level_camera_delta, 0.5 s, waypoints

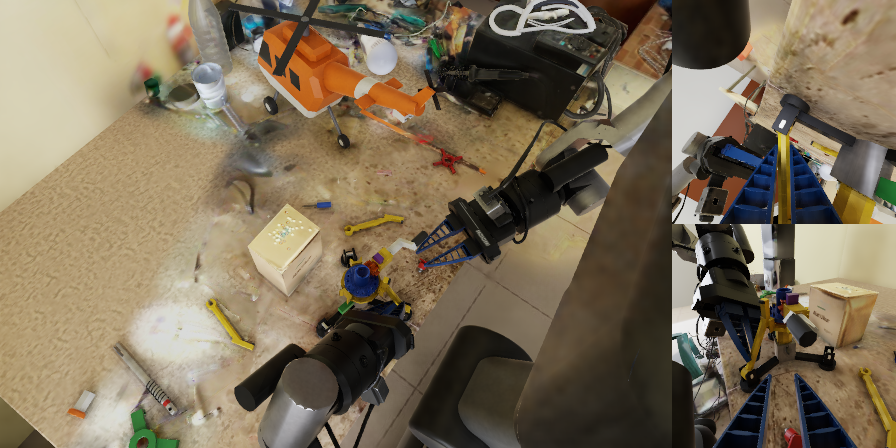R 156 651 294, -87 26 -42, -43 0 90, 22. L 103 677 216, 56 55 62, -82 48 31, 11. Camera 733, 0 88 48, 100 0 0

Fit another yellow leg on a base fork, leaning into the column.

R481524562510508471506 L488491488500499499511
